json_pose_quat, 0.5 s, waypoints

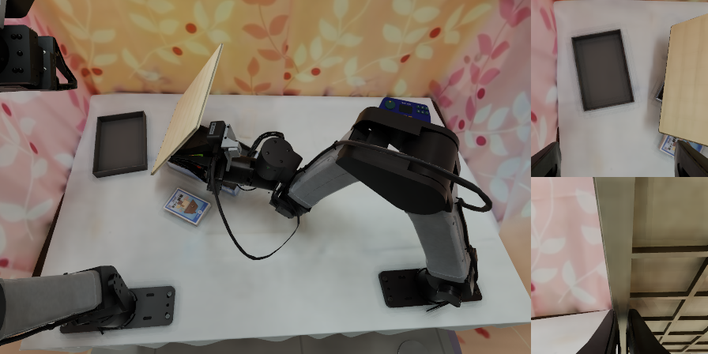R 244 184 153, 18 97 19, 98 -18 -2, 8. L 282 346 305, 49 -3 -87, -2 -100 2, 70. Camera -52 59 595, 48 -7 -87, -7 -100 4
{"right": {"position": [0.244, 0.184, 0.153], "rotation": [0.499, -0.491, -0.404, -0.588], "gripper": 0.008}, "left": {"position": [0.282, 0.346, 0.305], "rotation": [0.012, 0.967, -0.007, 0.253], "gripper": 0.070}}

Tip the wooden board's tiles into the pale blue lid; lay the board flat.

{"right": {"position": [0.244, 0.184, 0.157], "rotation": [0.488, -0.506, -0.418, -0.576], "gripper": 0.000}, "left": {"rotation": [0.012, 0.967, -0.008, 0.253], "gripper": 0.071}}
